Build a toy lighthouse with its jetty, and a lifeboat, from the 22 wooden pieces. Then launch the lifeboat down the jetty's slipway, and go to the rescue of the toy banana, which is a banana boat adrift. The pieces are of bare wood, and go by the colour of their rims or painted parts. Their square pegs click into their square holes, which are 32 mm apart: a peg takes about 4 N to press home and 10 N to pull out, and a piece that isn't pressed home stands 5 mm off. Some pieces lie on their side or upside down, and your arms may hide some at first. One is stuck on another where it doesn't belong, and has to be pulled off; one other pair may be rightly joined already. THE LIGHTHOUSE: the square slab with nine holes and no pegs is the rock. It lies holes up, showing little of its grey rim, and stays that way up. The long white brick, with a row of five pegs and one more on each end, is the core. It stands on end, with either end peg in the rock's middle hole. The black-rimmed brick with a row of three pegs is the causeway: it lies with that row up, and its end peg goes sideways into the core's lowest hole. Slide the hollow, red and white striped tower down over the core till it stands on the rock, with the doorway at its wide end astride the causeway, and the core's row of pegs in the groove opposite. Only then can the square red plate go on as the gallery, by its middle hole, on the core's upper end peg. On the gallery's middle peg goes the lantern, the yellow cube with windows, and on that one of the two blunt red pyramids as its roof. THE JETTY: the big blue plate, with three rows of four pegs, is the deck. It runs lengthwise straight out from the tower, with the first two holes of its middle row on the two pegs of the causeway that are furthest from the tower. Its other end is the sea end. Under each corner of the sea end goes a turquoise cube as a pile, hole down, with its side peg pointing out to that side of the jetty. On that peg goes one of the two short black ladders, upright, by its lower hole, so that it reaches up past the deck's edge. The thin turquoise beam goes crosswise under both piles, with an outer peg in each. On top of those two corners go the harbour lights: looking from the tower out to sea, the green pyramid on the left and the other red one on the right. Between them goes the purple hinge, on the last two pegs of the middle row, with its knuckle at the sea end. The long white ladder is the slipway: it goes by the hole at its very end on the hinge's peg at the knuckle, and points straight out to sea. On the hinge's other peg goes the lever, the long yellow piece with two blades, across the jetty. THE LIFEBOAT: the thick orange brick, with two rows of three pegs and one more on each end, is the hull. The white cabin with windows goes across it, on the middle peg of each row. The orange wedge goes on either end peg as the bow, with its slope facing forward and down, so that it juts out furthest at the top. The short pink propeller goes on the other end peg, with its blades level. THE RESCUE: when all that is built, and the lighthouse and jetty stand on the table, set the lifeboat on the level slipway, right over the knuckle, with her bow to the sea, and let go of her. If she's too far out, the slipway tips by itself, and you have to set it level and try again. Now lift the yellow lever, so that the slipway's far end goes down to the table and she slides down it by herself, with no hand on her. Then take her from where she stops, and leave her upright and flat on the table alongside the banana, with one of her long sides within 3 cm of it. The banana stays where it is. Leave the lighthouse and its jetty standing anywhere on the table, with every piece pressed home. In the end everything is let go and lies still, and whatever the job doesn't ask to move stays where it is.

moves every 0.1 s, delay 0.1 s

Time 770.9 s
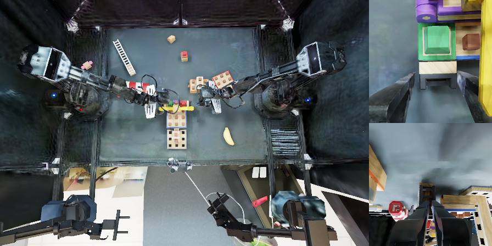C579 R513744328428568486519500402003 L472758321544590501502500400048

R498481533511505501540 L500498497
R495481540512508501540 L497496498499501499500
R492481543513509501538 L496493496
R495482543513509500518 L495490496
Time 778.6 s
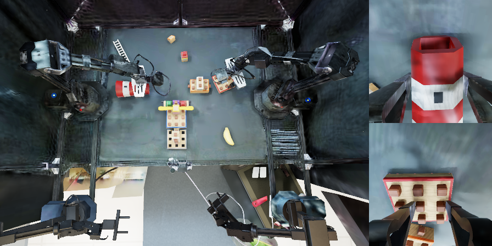C579 R551757359476597490540500408045 L440758344486599499505500400053

R502503496 L497503500
R502503497 L497503501
R502503497 L498503501
R502503497 L497503501
R502503496 L498503501
R502503496 L499502501
R502503496 L498503501
R502503497 L498503501
R502504497 L498503501
R501503497 L497503500
R501502496 L498503501
R501502497 L498503500
R502503497 L498503500
R501502497 L498503501
R501503497 L500489500500500500490
R501503497 L503475500500500499490
R502503497 L516460494499502494490
R502503497 L531451487498505488490
R501502497 L540448480497507484490
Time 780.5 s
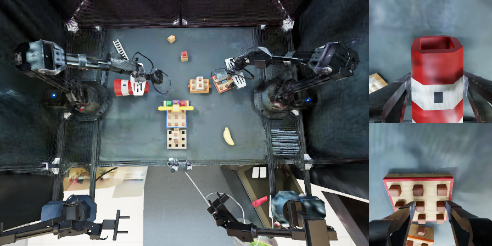C579 R551757359476597490540500408045 L442749343489599498505498400053

R502503496 L543448475497508483490
R502503497 L542446473497508482490
R502503496 L539444472497508482490
R502503497 L536443470496508481490
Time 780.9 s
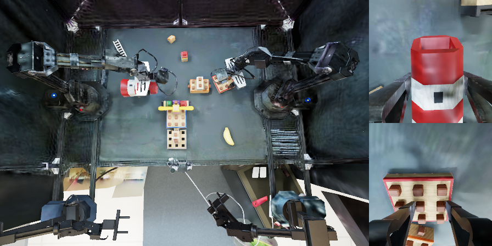C579 R551757359476597490540500408045 L456734336506600495496495400053

R502503497 L534442467494509481490
R502504497 L531444464494511481490
R502503496 L530446461493511480490
R502503497 L528452459492512480490
